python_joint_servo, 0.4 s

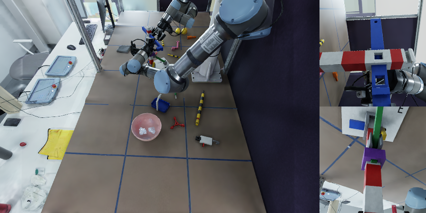R joints 26 -60 114 -61 81 212, 468 -18 296, 57 51 -65, -67 74 0, 59. L joints -48 -143 -50 -242 -136 -139, 452 64 350, -37 -93 -1, 0 -1 100, 26. Camera 360 1117 1016, 3 -58 -82, -100 -4 -2
right.servo_j([0.462, -1.043, 1.992, -1.058, 1.420, 3.703])
right.gripper.move(0.059)
left.servo_j([-0.843, -2.502, -0.867, -4.223, -2.381, -2.417])
left.gripper.move(0.026)

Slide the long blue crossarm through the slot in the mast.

right.gripper.move(0.060)
left.servo_j([-0.839, -2.545, -0.811, -4.234, -2.378, -2.412])
left.gripper.move(0.000)
